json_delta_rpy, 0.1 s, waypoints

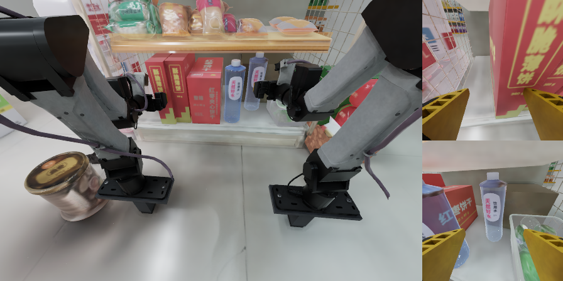R 385 -174 178, 96 26 -9, 26 -97 -2, 94. L 335 295 142, 98 -7 -18, -7 -100 3, 87. Camera -233 -7 422, 74 9 -66, 10 -100 -2

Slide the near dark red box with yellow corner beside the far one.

{"right": {"position": {"x": 0.6, "y": 2.7, "z": 20.3}, "rotation": {"roll": 0.2, "pitch": -3.3, "yaw": 0.6}, "grip": 1.00}, "left": {"position": {"x": 8.2, "y": 17.0, "z": 8.3}, "rotation": {"roll": 1.2, "pitch": -0.4, "yaw": 4.5}}}
